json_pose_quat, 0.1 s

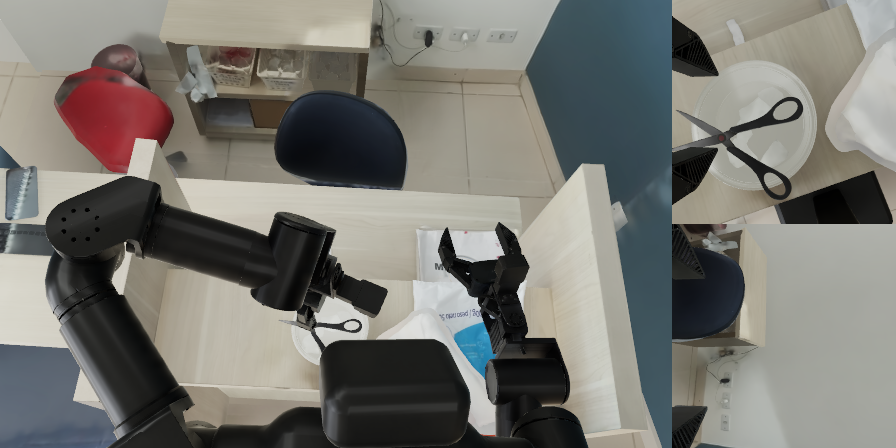R 480 -214 403, 96 17 -24, 17 -99 -3, 103. L 297 85 378, 1 -5 -100, -93 36 -3, 65. Camera -2 58 1432, 41 0 -91, 5 -100 2
{"right": {"position": [0.480, -0.214, 0.403], "rotation": [0.062, -0.787, -0.058, -0.612], "gripper": 0.103}, "left": {"position": [0.297, 0.085, 0.378], "rotation": [0.009, 0.567, -0.823, 0.024], "gripper": 0.065}}

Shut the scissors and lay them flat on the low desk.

{"left": {"position": [0.271, 0.089, 0.356], "rotation": [0.001, 0.518, -0.855, 0.004], "gripper": 0.066}}
